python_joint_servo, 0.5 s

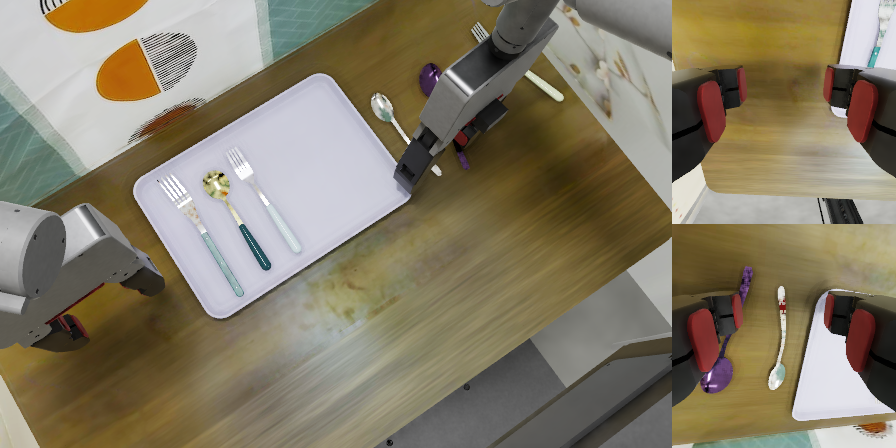R joints 29 107 81 62 -148 -60 -15, 433 -207 36, -2 20 -98, -13 97 20, 106. L joints -47 82 -142 75 38 81 -49, 493 318 108, 0 0 -100, 0 -100 0, 106. Camera 222 128 1032, 20 -14 -97, -56 -83 0
right.servo_j([0.504, 1.863, 1.420, 1.089, -2.587, -1.041, -0.258])
right.gripper.move(0.106)
left.servo_j([-0.815, 1.423, -2.472, 1.317, 0.662, 1.422, -0.854])
left.gripper.move(0.106)

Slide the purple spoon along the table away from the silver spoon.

right.servo_j([0.539, 1.863, 1.430, 1.163, -2.565, -0.999, -0.286])
